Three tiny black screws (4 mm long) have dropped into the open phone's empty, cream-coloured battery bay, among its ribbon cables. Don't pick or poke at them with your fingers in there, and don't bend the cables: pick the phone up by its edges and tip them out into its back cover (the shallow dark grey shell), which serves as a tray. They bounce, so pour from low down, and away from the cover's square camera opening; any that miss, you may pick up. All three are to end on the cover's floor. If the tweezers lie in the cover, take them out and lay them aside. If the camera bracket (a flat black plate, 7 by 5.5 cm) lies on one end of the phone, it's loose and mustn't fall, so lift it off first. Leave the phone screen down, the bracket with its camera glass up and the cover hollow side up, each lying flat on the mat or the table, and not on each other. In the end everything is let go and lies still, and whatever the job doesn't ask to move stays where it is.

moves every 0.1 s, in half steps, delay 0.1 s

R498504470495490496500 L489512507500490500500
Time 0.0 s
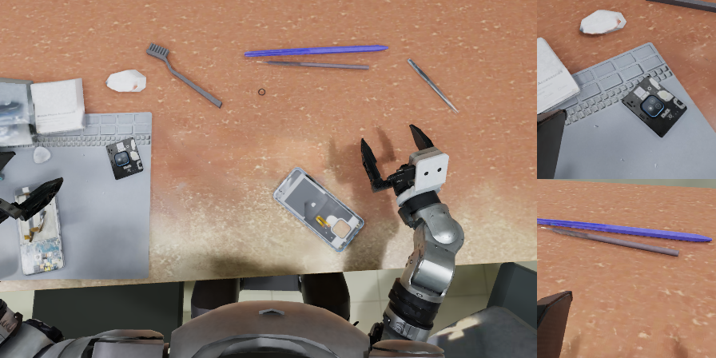C581 R554649292473528592596505527081e550642208 L421634277542560568587493452082e428622213

R494508440490480492500 L477524511499478502500
R493502432491476490500 L474526514499474502500
R491496431492472493500 L472526513501474504500
R492498427493472491500 L473526516502474505500e507510498
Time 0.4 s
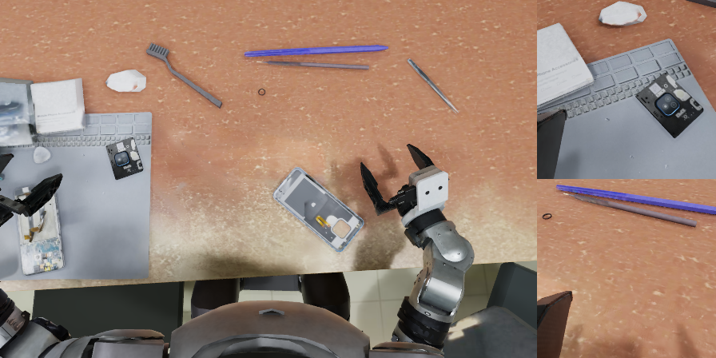C581 R553652282465536586593503537081e552640201 L418638278535560572592492463082e429624213

R493498430493474491500 L476524515502476505500e505510498
R493496432493474491500 L479524505501478504500
R492498427491472490500 L478528496501476503500
R495500430491474490500 L477524494502478505500
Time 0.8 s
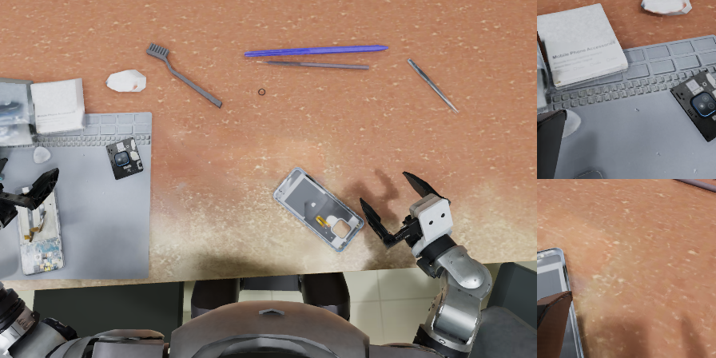C581 R552653269453544577586502551081e555635192 L412644280521561576597493479082e431627212

R496500428493472491500 L473524482502476505500
R495500424491472488500 L470526470502476507500
R498502427491474490500 L473524469502478507500
R500500458496484494500 L471522462503478510500
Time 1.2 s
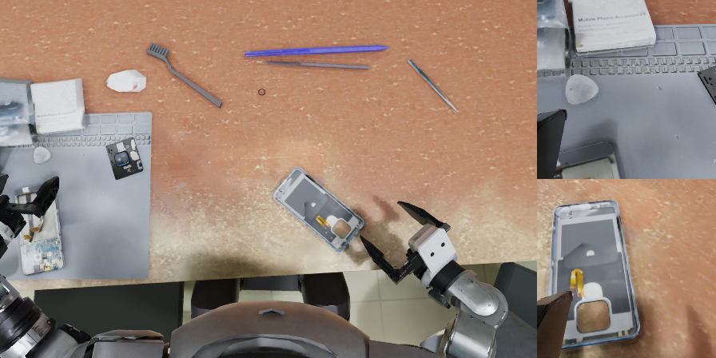C581 R550655255444552564576502565081e557630184 L408651275509562578600493494082e434631209

R503496486501494496500 L470524453503476510500
R506498496 L473522452504478508500
R508500496 L482506472504488508500
R507498498 L484504479504490508500
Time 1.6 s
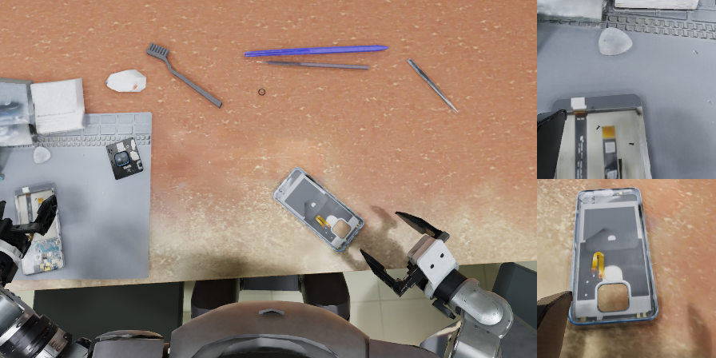C581 R550654252441553561572501569081e557628182 L403657267497562579599494509082e439634204

R507500498 L487506478502490507500
R507500498 L487510476502490507500
R507500498 L488504481502494507500
R505500498 L490502486502496505500
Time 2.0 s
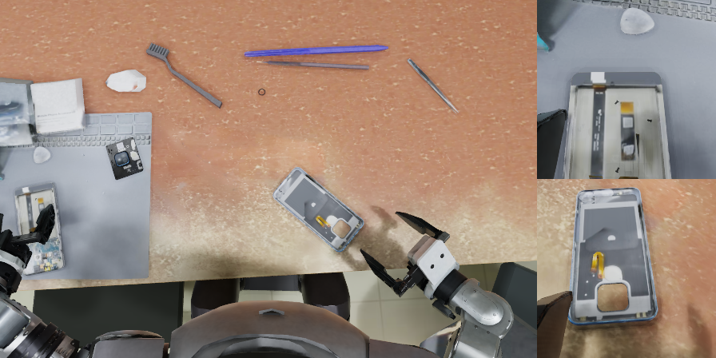C581 R550654252441553561572501569081e557627182 L401660263490561579599496516082e442636202

R507500498 L492502487501496504500
R507500498 L493508485499494502500
R505500498 L491508484499494502500
R505500498 L491508484499494502500
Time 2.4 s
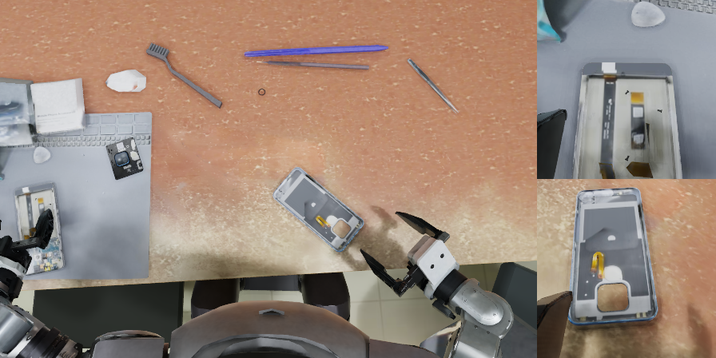C581 R550654252441553561572501569081e557628182 L400661261487560579598497518082e443636201

R507500498 L492506487
R505500498 L496504492
R506500496 L498500495
R507500498
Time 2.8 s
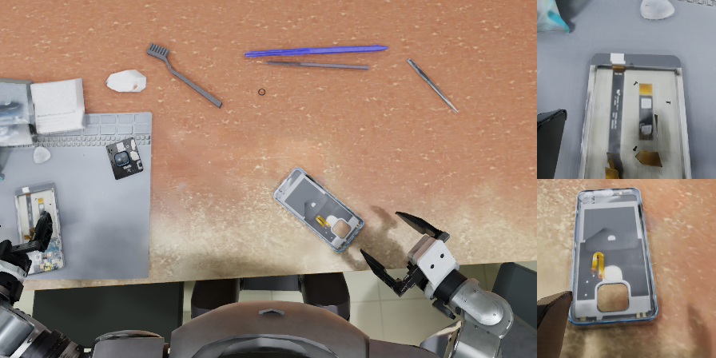C581 R550654252441553561572501569081e557628182 L399661259486560578598497520082e444636200

R505500498
R507500498
R507500498
R507500498
R507498498
R507500498
R505500498
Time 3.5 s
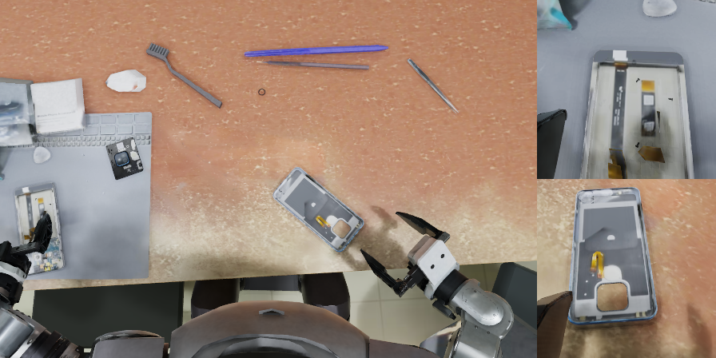C581 R550654252441553561572501569081e557627182 L399662259485561578598497521082e444636200

R505500498
R505500498
R505500498
R505500498
R505500498
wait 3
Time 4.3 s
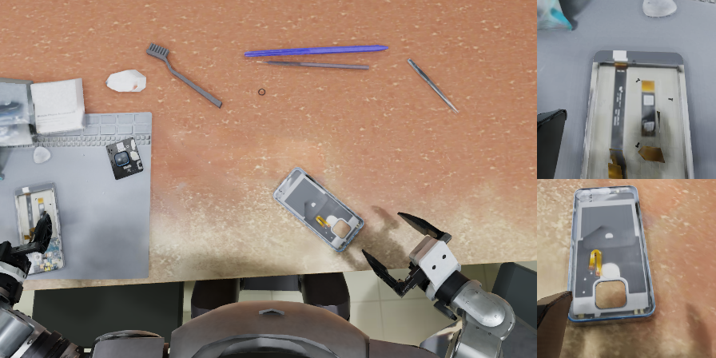C581 R550654252442553561573501568081e557627182 L399662259485561578598497521082e444636200

hold
L498516499
L497528497
L495532496
L497532497
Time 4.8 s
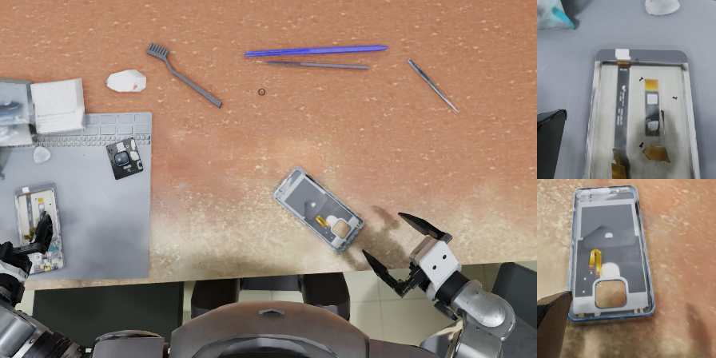C581 R551654252442553561573501568081e557627182 L398663258484560578598499520082e444637200

L498528499499502497500
L499528497
L501524498
L500522500
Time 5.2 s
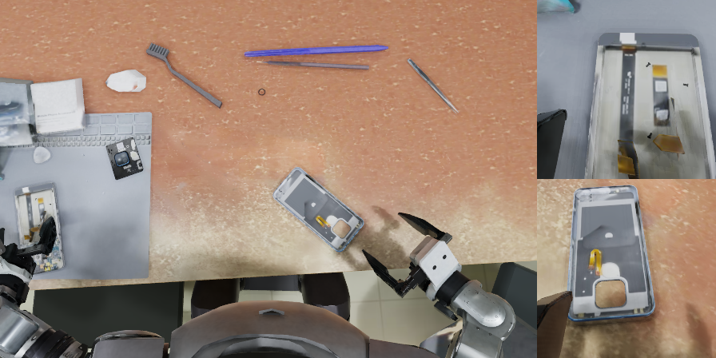C581 R551654252442553561573501568081e557627182 L397667258484560578598499520082e444637200

L502524501
L504526501
L504520501
L502514501
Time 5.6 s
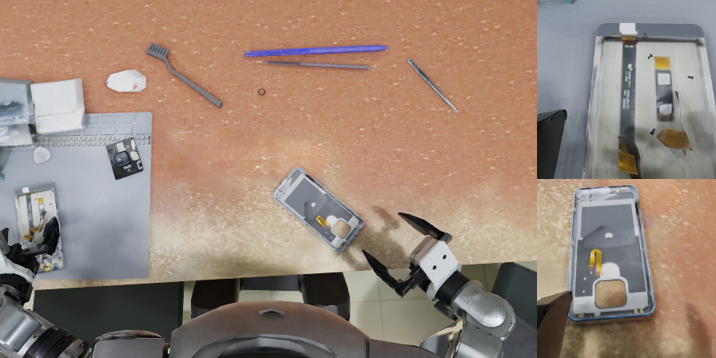C581 R551654252442553561573501568081e557627182 L397670258485560578598499520082e445638201

L502510501
L502508501
L504506501
L504506501
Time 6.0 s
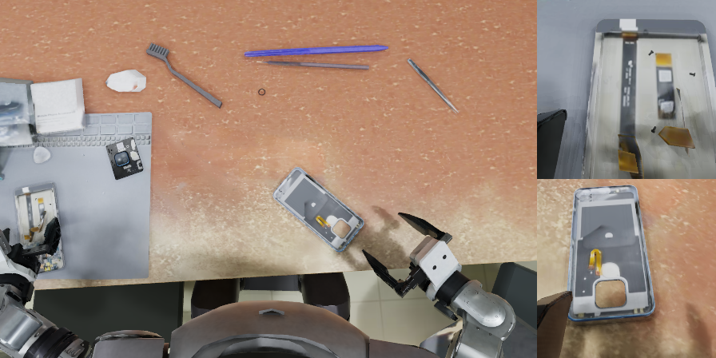C581 R551654252442553561573501568081e557627182 L397671258485560578598499520082e445638201

L504506501
L502506501
L504506501
L502506501
L502506501
L502506501
L502504501
L502504501
L502504501
L502504501
L502504501
L500504500
L500504500
L500504500
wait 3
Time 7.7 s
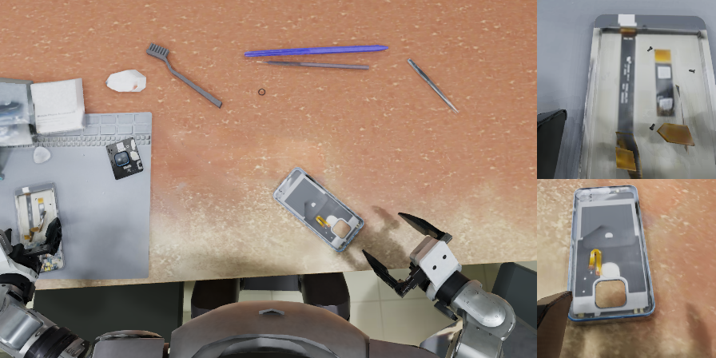C581 R551654252442553561573501568081e557627182 L397671258485561578598498520082e445638201

hold
hold
L501506503
L502512501
L500512500
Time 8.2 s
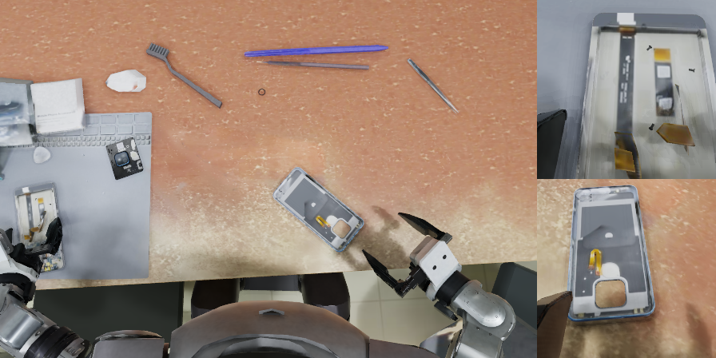C581 R551654252442553561573501568081e557627182 L397672258486561578598498520082e445638202

L501514498
L503516499
L503514499
L503510499
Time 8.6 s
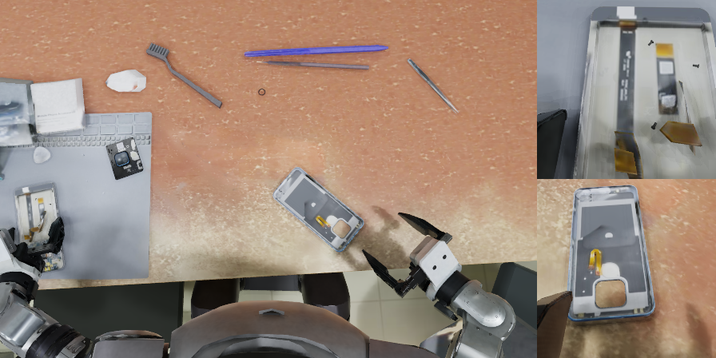C581 R551654252442553561573501568081e557627182 L397674258486560578598498519082e445638202

L503506499
L503504499
hold
L503502499500500500478
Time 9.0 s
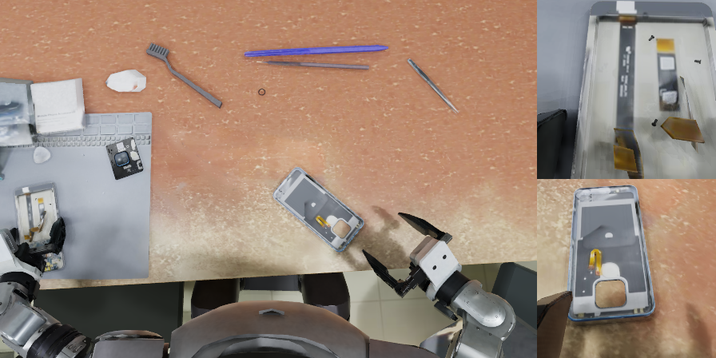C581 R551654252442553561573501568081e557627182 L397674258485561578598498520082e445638202

L503504499500500500478
L500502500500500500488
L500502500500500500487
L501502498501500498487
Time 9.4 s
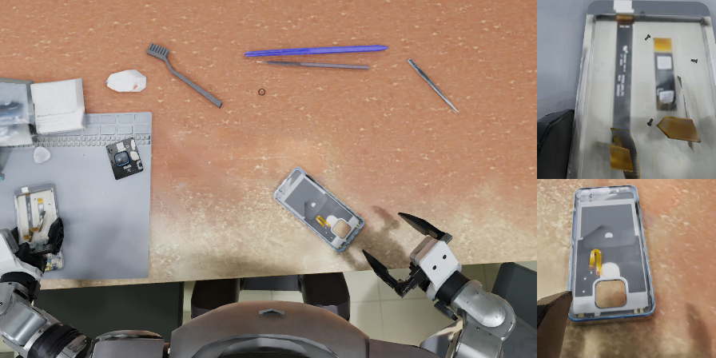C581 R551654252442553561573501568081e557627182 L398674258486560578598498519073e445638202

hold
L500488500
L498474499
L504454501499502502490
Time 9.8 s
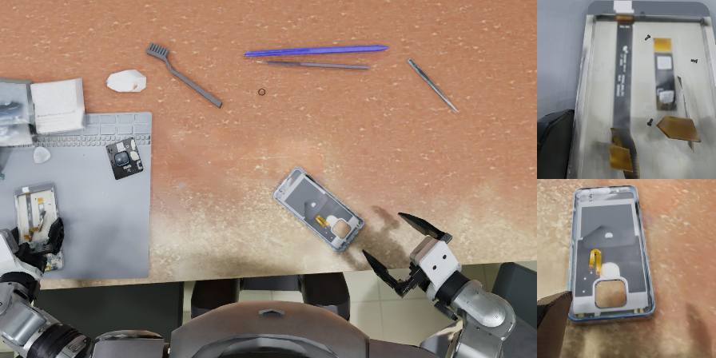C581 R551654252442553561573501568081e557627182 L398674258486561578598498519073e445638202

L508438507501504504490
L534444523502516505490
L559460532502526505490
L567476532502530505490
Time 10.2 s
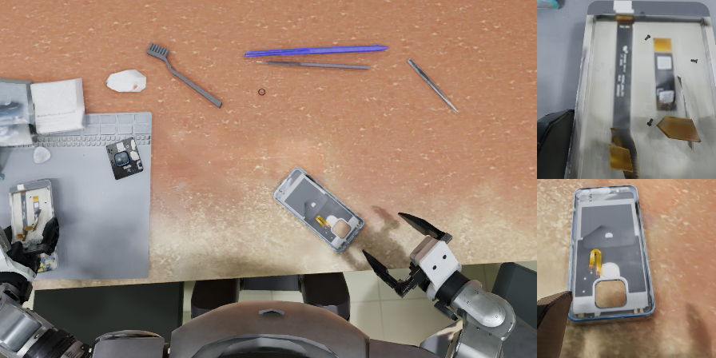C581 R551654252442553561573501568081e557627182 L401667259488562578599499515073e445637200

L575482535502530505490
L576482536502532507490
L577484534500532506490
L577484534500532506490
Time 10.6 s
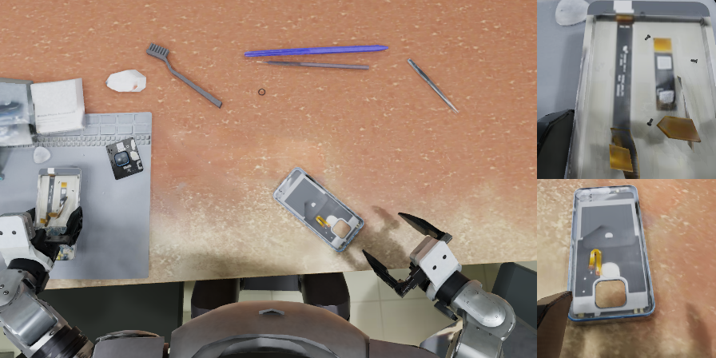C581 R551654252442553561573501568081e557627182 L413665265502561579600501497073e447638199

L580486533500532506490
L580486533500532506490
L581488529501532504490
L583488530501534504490
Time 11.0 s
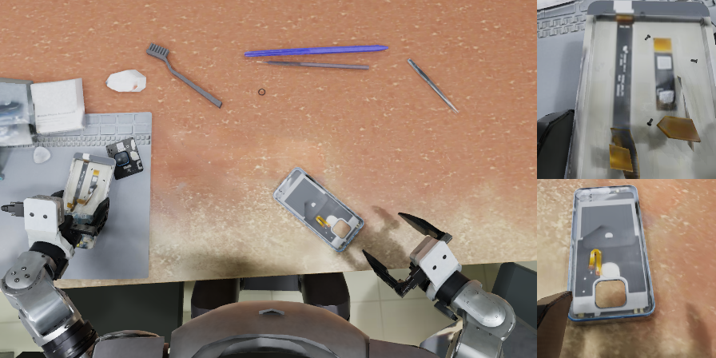C581 R551654252442553561573501568081e557627182 L426663270514562577598504479073e447638199

L578486530502532507490
L580486526502534507490
L583488523500534506490
L577488521501532504490
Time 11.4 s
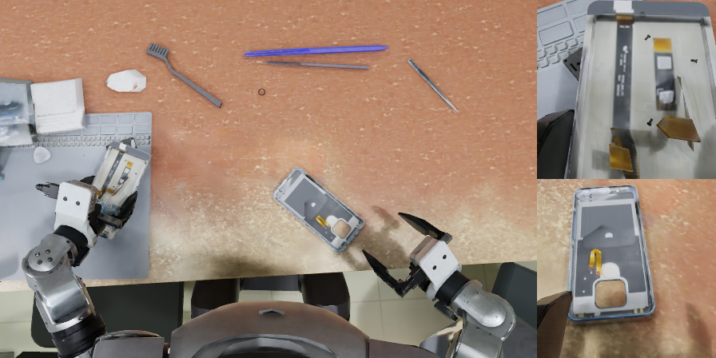C581 R551654252442553561573501568081e557627182 L440662274527563572592506461073e446638201

L581490516502532505490
L586490514502534505490
L580490514502532505490
L579490511502534505490
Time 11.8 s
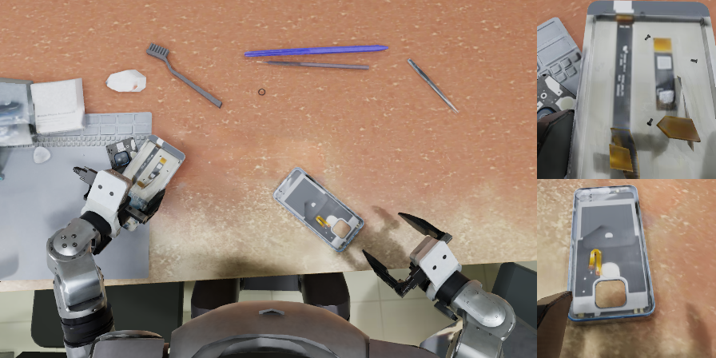C581 R551654252442553561573501568081e557627182 L453662277539565565582508444073e445639204

L583494504501534504490
L578492502501532504490
L581494499501532504490
L584496496502534505490
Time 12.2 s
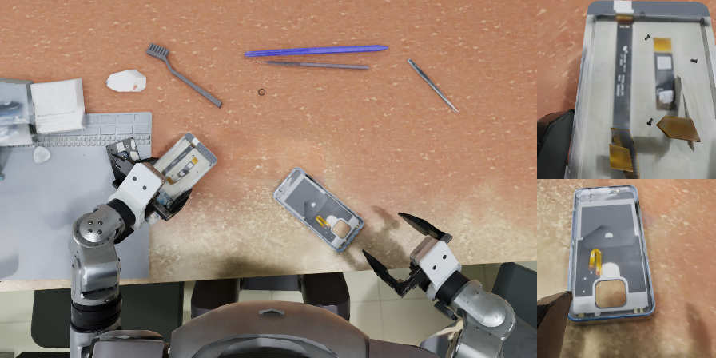C581 R551654252442553561573501568081e557627182 L466661278548567556570509429073e444639209

L578496496503532503490
L579496494503532503490
L584496492502534505490
L575496491501530503490
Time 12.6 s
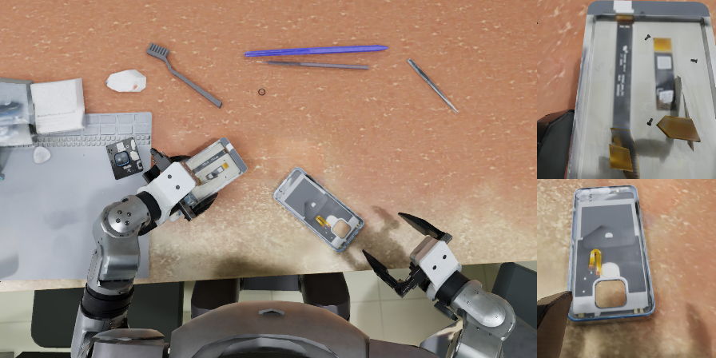C581 R551654252442553561573501568081e557627182 L479662277557568546555511417073e443639214

L574496488501532504490
L581496488502534505490
L561496490503526503490
L555500490501524504490
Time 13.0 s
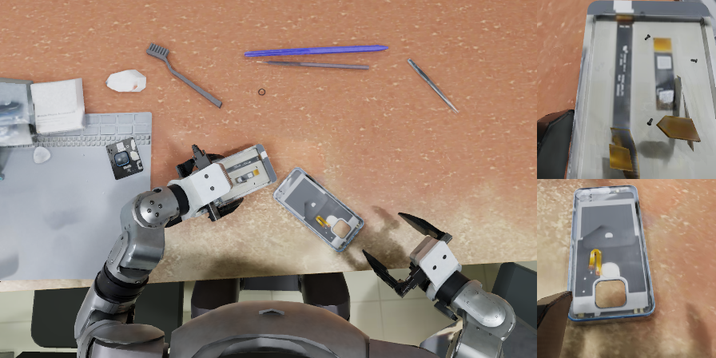C581 R551654252442553561573501568081e557627182 L491662275562570535538513408073e444640222

L558500493501526504490
L561498496502528507490
L553500494502526507490
L542498496504522508490
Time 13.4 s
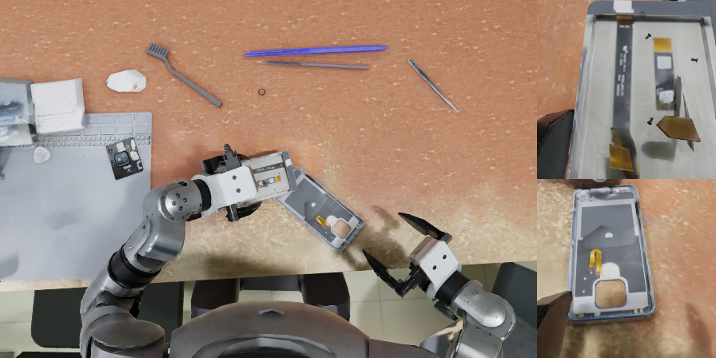C581 R551654252442553561573501568081e557627182 L500662274564572526522514404073e446640229

L535498498504518508490
L523496502506516508490
L516492503507514509490
L511490506508512507490
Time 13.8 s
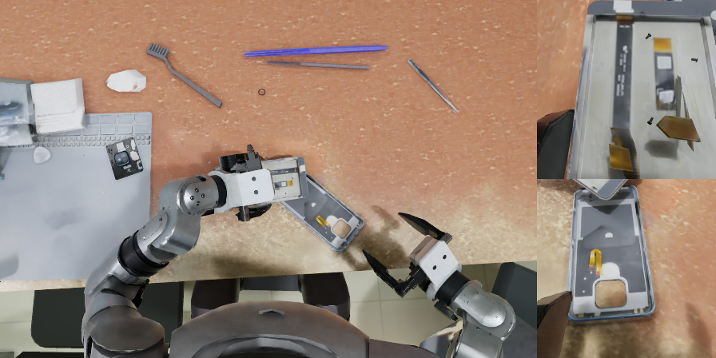C581 R551654252442553561573501568081e557627182 L505662274563575520511517402073e448639234

L507490509510510508490
L507490509510510508490
L507490511510512508490
L509490510510512508490
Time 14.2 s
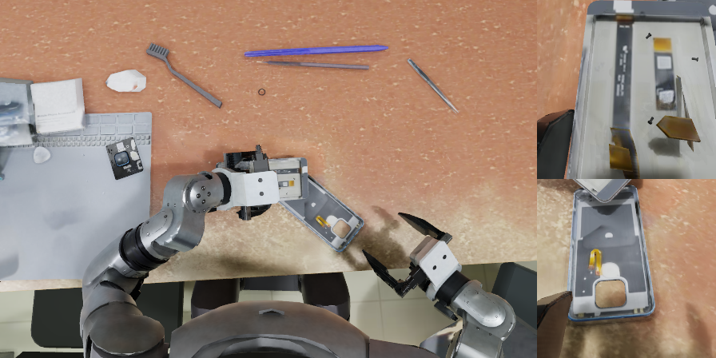C581 R551654252442553561573501568081e557627182 L506661274560578519503521402073e448637238

L509488510512512508490
L509488510514514509490
L509488510514514509490
L511486510514514509490
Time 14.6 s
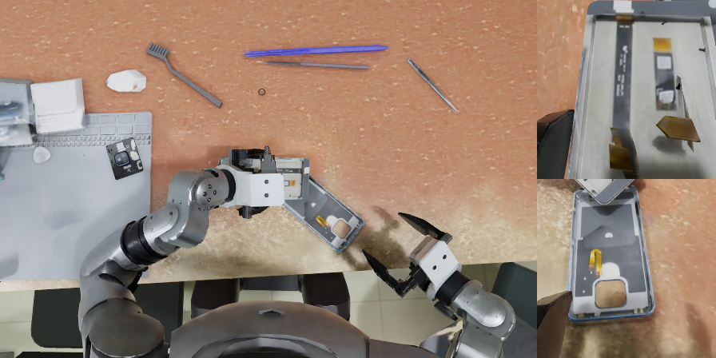C581 R551654252442553561573501568081e557627182 L506661275557580518494526404073e448635241

L511486510514514509490
L509488512516514510490
L509488510514514509490
L509486510514514509490
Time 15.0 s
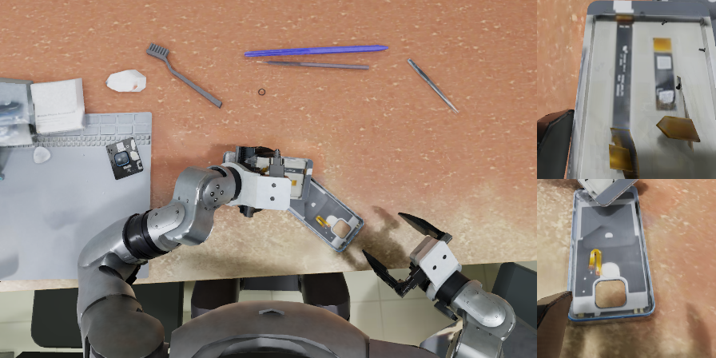C581 R551654252442553561573501568081e557627182 L507660275553583519484531406073e448633244

L510486512516514510490
L507490511513510507490
L505490510508504501490
L506490508
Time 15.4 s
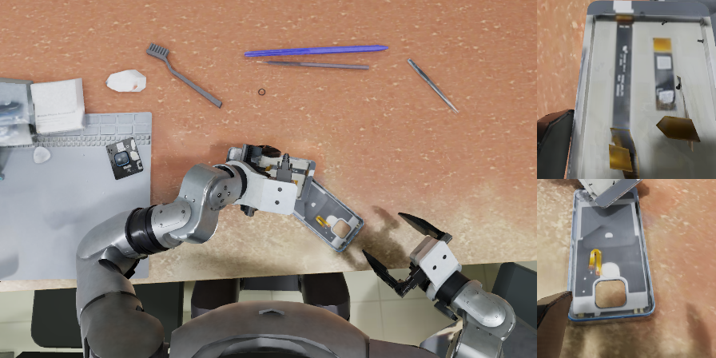C581 R551654252442553561573501568081e557627182 L508659276550584519476535410073e449631246

L505488510
L505490510
L505490510
L505490510
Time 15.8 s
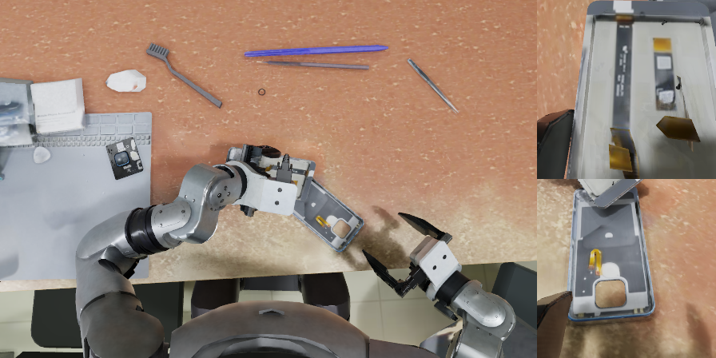C581 R551654252442553561573501568081e557627182 L508659276550584519475535410073e449631247

L505490510
L505490510
L505488510
L505488510
L506490508
L505490510
L505488510
L505488510
L505488510
L506488508
L505488510
L504490508
L504490508
L504490508
L504490508
L504490506
L504492506
L504492506
L504492506
L504492506
L506490506503502503490
L509490505504504508490
L509492505504506512490
L506496502502506511490
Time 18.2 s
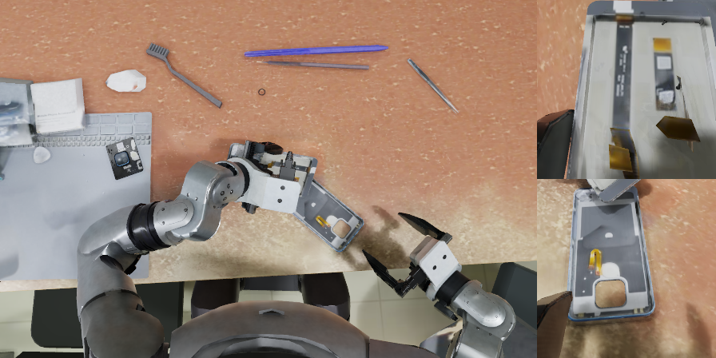C581 R551654252442553561573501568081e557627182 L509658277548585520473537411073e450630249

L505496504502504511490
L508496503502504511490
L508494503504506512490
L507494505507508511490
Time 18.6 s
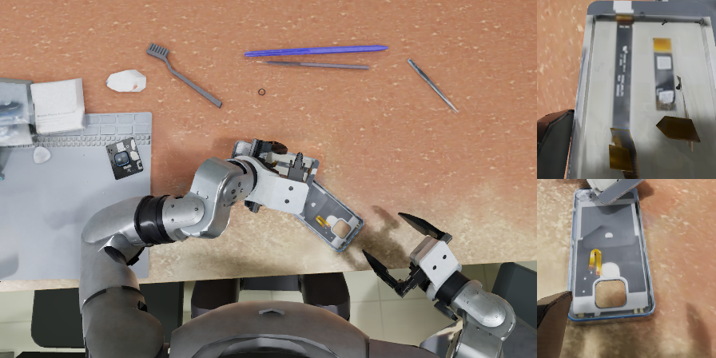C581 R551654252442553561573501568081e557627182 L510657277543588520467535412073e452628252

L507494505509510510490
L509494503512512508490
L509492503514514507490
L510490501516516508490
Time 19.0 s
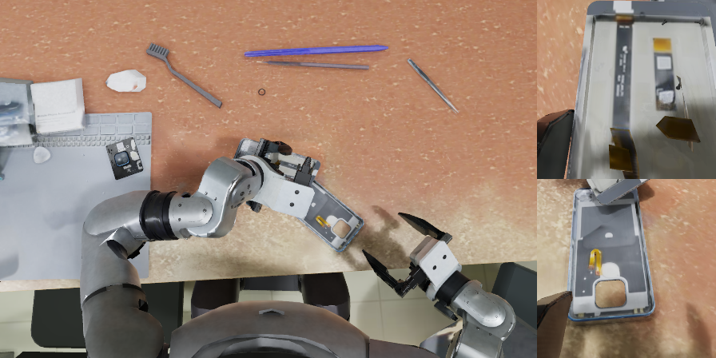C581 R551654252442553561573501568081e557627182 L511657277539590521460537416073e454626254

L512490502519518507490
L513488500520520505490
L514486497523524502490
L514484497526526499490
